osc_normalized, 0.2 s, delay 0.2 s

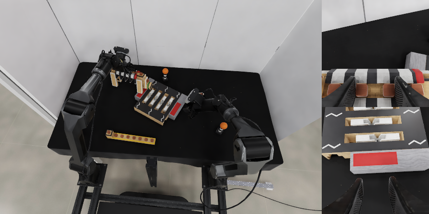R 308 -161 114, 34 55 -77, 85 -52 1, 32. L 509 165 168, 53 -18 -83, -30 -96 2, 45. Camera -158 -24 922, 50 0 -87, 3 -100 2

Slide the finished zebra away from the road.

[0.000, 0.000, 0.000, 0.000, 0.000, 0.000, 0.36, 0.109, 0.201, -0.035, -0.003, -0.028, -0.035, 1.00]
